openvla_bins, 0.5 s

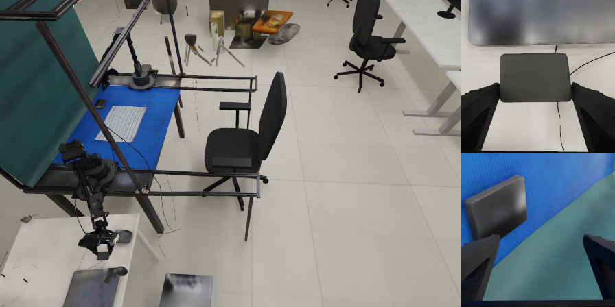R -1007 -515 1963, -3 99 -15, -3 -15 -99, 66. L -617 480 1222, -3 96 29, -100 0 -7, 55. Camera 1326, 0 -62 -78

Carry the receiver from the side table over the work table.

128 128 128 128 128 128 253 107 90 124 140 111 128 186
